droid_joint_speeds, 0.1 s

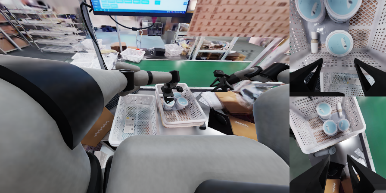R joints -32 90 -29 -96 27 0 -65, 494 -419 313, 26 39 -88, 94 -30 14, 47. L joints -63 -5 -74 -69 19 62 -40, 505 -122 194, 8 -12 -99, -99 -8 -7, 88. Torso joints 709. Base. Camera 64 62 678, 69 -1 -73, 0 -100 2

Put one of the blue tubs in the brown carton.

[0.00, 0.00, 0.00, 0.00, 0.00, 0.00, 0.00, 0.47, 0.26, -0.15, -0.05, 0.36, -0.17, -0.18, 0.05, 0.00, 0.000, 0.000, 0.000, 0.00]
